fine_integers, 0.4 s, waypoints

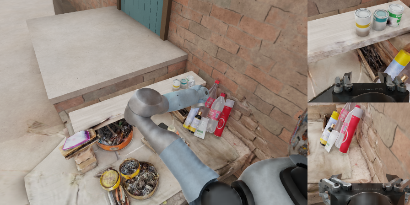R 303 -334 232, 79 21 -58, 26 -97 0, 104. L 662 138 305, 62 4 -78, 6 -100 0, 62. Camera -143 393 1099, 72 -7 -69, -8 -100 1
30256,-33418,23211,-26719,-3499,-13710,10360,66202,13839,30519,-29457,-960,-10349,6227

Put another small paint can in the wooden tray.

30256,-33417,23211,-26718,-3499,-13710,10360,79051,15394,38781,-29731,1518,-10838,6362
